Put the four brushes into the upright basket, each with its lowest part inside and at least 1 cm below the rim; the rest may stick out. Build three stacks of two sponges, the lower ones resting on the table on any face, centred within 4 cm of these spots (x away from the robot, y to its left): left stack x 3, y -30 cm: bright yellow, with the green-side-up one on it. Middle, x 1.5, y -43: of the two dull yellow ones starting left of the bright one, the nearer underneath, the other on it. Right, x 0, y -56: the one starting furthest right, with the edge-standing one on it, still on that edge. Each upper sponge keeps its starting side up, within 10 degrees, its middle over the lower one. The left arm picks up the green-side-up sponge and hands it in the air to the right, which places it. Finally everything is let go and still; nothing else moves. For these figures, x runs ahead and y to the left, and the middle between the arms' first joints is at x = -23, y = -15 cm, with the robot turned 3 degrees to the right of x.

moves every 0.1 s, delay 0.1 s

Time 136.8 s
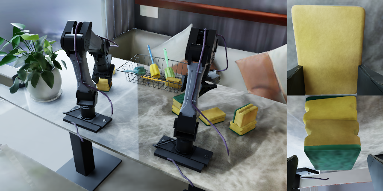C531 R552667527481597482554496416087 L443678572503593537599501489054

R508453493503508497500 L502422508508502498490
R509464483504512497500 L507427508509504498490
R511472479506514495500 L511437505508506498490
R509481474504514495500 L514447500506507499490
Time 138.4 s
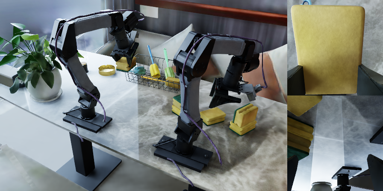C531 R568656486482598502470496405087 L477643555517591538590501456053

R506504460501519503500 L539490482502507498490
R505504460502518504500 L539490482503507498490
R503504463503515503500 L541490482503507497490
R501504466503511503500 L541491482503507497490
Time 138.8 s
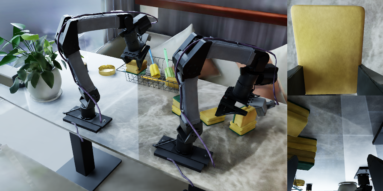C531 R574657472481598507446496416087 L489644549520591536585502447053

R498503472503506503500 L542490482503507497490
R497503477502503503500 L543490482503508497490
R496504482502500503500 L543491482502508496490
R497504484502498503500 L543491481502509496490
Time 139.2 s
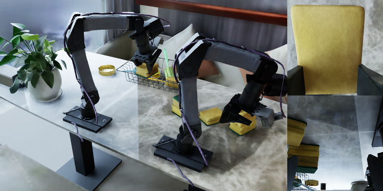C531 R576658464482598511438497422087 L502644542523591534579503439053

R497503487501497502500 L543492480502509496490
R498502489501497502500 L544492480502509496490
R497501493501497501500 L543492480502509497490
R497500496 L543492479502509497490
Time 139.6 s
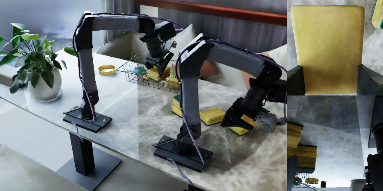C531 R576659460480597512438497422087 L514645536527591532572502431054

R497499498 L544493478502510496490
R497499499 L544493478502510496490
R497499499 L543494478501510497490
R497499499 L543494478501511497490
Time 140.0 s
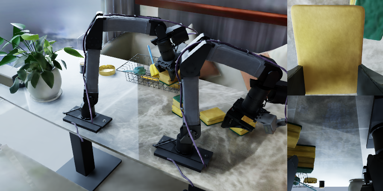C531 R576659460480597512439498421087 L528647530531591529565502424054

R497499499 L543495477501512497490
R498499499 L542496475501513498490
L542498473501513498490
L541500473500513498490
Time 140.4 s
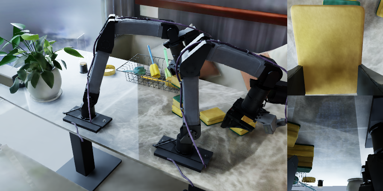C531 R576658460480597512440497420087 L542648524535590527558502418054

L538503473500512499490
L537504473500512499490
L536507473500511500490
L536510472499511500490
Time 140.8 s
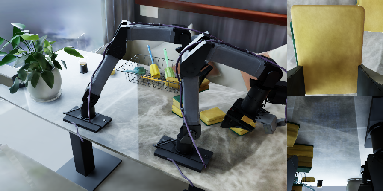C531 R576658460479597512440497420087 L554652518538590524550502413054

L534515474499509499490
L531519474499508499490
L527522477500507499490
L524522479500506499490
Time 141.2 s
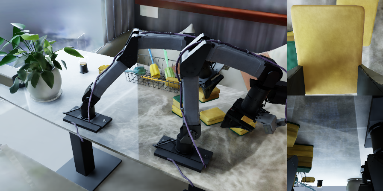C531 R576658460479597512440497420087 L564660513538590521545502411054

L517514483499505498490
L513511486499504498490
L510508488499504497490
L508511488500504499490
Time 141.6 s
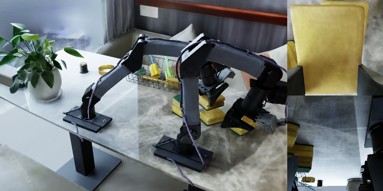C531 R576658460479597512440497420087 L569665511541589521544501410054

L502516488500504502490
L500517488500504502490
L500516489500503502490
L498513490500503502490
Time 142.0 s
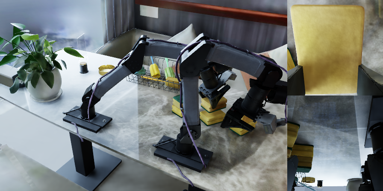C531 R576658460480597512440497420087 L570669510540589520543501410054

L500511490500503501490
L499512490500503502490
L499511490500503501490
L499509490500503501490
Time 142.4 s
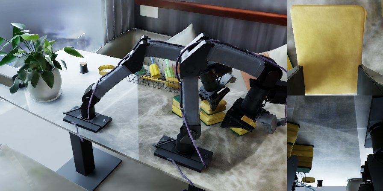C531 R576658460480597512440497420087 L570672510541589520543501410054

L497507490500503502490
L499502490500503501490
L499502490500503501490
L499502490500503501490
L499502490500503501490
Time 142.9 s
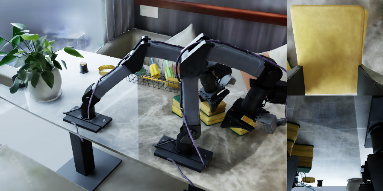C531 R576658460480597512440497420087 L570673510540589520543501410054

L500502492500503501490
L500502495
hold
hold
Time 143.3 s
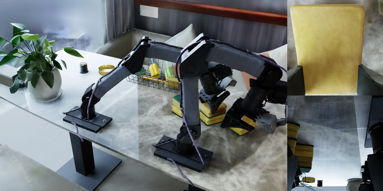C531 R576658460480597512440497420087 L570674508540590520541502409054

hold
L501498500
L501497500
L501497500
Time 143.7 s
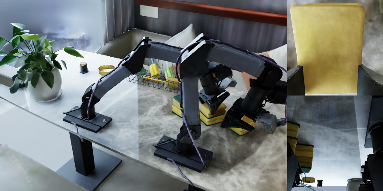C531 R576658460480597512440497420087 L569674508539590519541502409054

L502497500
L502498500
L501498500
hold
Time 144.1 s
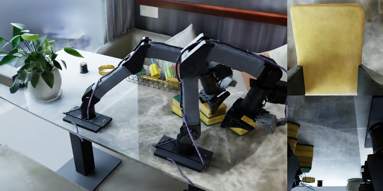C531 R576658460480597512440497420087 L570674508540590519541501409054

hold
L500499501500500500534
L500499501500500500534
L500500500500500500522
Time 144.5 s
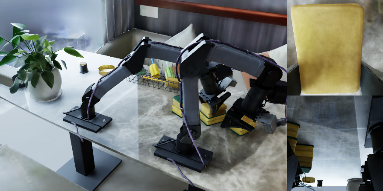C531 R576658460480597512440497420087 L570674508540590519541501409086

L500499500
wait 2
L498490499
L496481499
L496471497
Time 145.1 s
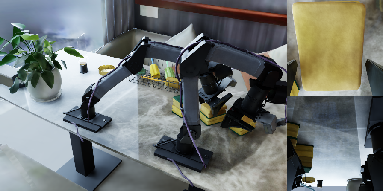C531 R576658460480597512440497420087 L569672508538590519541502409086

L497465496499500497500
L499463495497500490500
L499462494496501484500
L495462495496501479500
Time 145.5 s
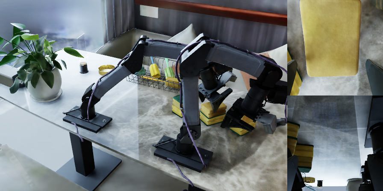C531 R576658460480597512440497420087 L569667507543588518540499408086

L493461497498500477500
L494470499500500480500
L496481501501499483500
L496491502502498488500
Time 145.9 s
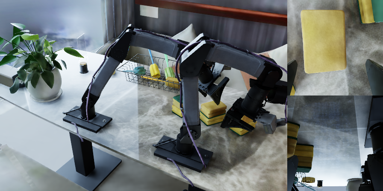C531 R576658460480597512440497420087 L571658506566574515538486408086

L496494504502498492500
L498491505502498493500
L498487504502498493500
L496485504502499495500
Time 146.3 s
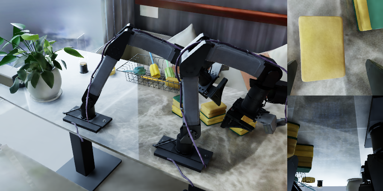C531 R576658460480597512440497420087 L572661507570570516538484409086

L495485503502499496500
L495485503501499496500
L495485503501499496500
L495485503501499497500
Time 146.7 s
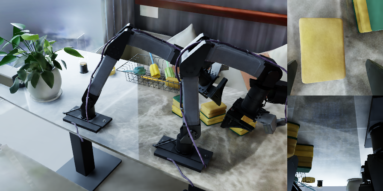C531 R576658460480597512440497420087 L572660507570569517537484409086

L497486502501499497500
L498492502
L498500501
L499504500
